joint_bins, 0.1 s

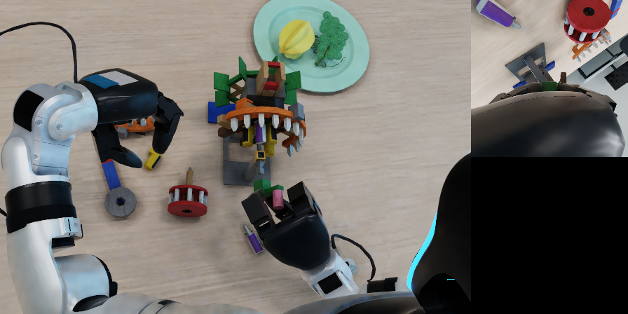R joints -39 -19 91 20 -81 69 -47, 235 30 94, 80 30 -52, 5 83 56, 18, tips -33 73 132, -33 96 125, -59 42 53. L joints -40 52 7 23 3 -41 -62, 257 206 183, -50 -37 -78, 59 -81 0, 21, tips 24 69 118, 25 98 120, 54 44 49. Camera 6 210 728, 41 -20 -89, -6 -98 19

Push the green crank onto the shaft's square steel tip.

128 128 128 128 128 128 128 0 128 128 128 128 128 128 128 128 128 128 128 128 128 128 128 128 70 128 128 128 128 128 128 128 128 128
